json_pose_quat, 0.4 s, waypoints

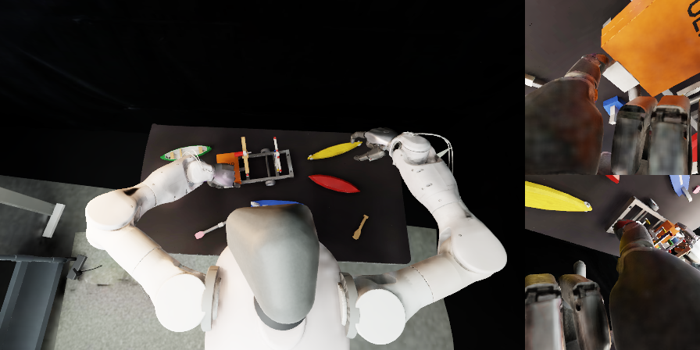R 517 -300 222, -6 36 -93, -100 -9 3, 55, tips -49 -66 196, -45 -133 200, -20 -80 98, 0 -81 92, 18 -88 81. L 404 199 76, 17 4 -98, 22 -98 0, 39, tips -44 74 192, -43 127 198, -16 79 100, 3 80 94, 21 85 83. Camera 67 45 1156, 34 1 -94, 4 -100 0
{"right": {"position": [0.517, -0.300, 0.222], "rotation": [0.115, -0.723, 0.665, 0.144], "gripper": 0.055, "thumb": [-0.049, -0.066, 0.196], "index": [-0.045, -0.133, 0.200], "middle": [-0.020, -0.080, 0.098], "ring": [0.000, -0.081, 0.092], "little": [0.018, -0.088, 0.081]}, "left": {"position": [0.404, 0.199, 0.076], "rotation": [0.011, -0.990, -0.110, -0.086], "gripper": 0.039, "thumb": [-0.044, 0.074, 0.192], "index": [-0.043, 0.127, 0.198], "middle": [-0.016, 0.079, 0.100], "ring": [0.003, 0.080, 0.094], "little": [0.021, 0.085, 0.083]}}

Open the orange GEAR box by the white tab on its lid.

{"right": {"rotation": [0.115, -0.723, 0.666, 0.145], "gripper": 0.058, "thumb": [-0.048, -0.066, 0.196], "index": [-0.045, -0.132, 0.200]}, "left": {"position": [0.406, 0.199, 0.092], "rotation": [0.019, -0.989, -0.113, -0.098], "gripper": 0.034, "thumb": [-0.044, 0.073, 0.192]}}
